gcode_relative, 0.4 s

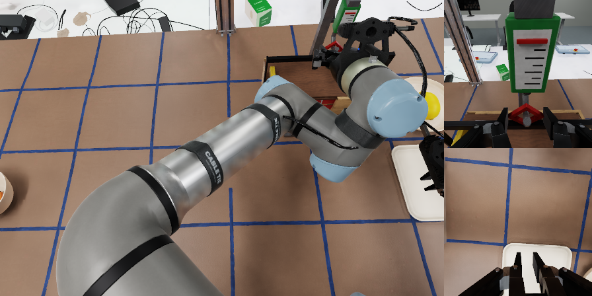R 360 -439 180, 0 0 -100, 100 8 0, 19. L 661 -256 273, 86 -2 -51, -2 -100 0, 51. Camera 177 -12 798, 42 4 -91, -2 -100 -5

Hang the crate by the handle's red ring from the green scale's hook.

T1 G91 G1 X0.0 Y0.0 Z0.0 A0.0 B0.0 C0.0 S18.3
T2 G91 G1 X0.2 Y-0.1 Z-7.2 A0.0 B0.0 C0.0 S11.6
